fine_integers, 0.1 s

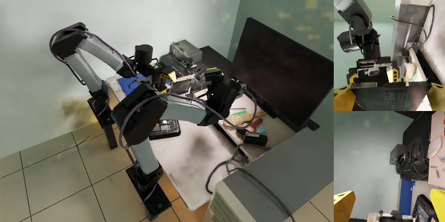R 382 -104 230, 57 80 -18, 10 -28 -95, 94. L 245 -17 205, 21 -98 -8, -11 6 -99, 83. Camera -123 -568 787, 36 58 -73, 84 -53 -1
38183,-10393,22987,-17590,3292,-6278,9373,24458,-1667,20529,-3408,22294,-20768,8260

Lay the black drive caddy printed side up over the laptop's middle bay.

40290,-12620,19220,-21209,3396,-7523,9435,26548,-3676,17600,-8443,24147,-19437,6530
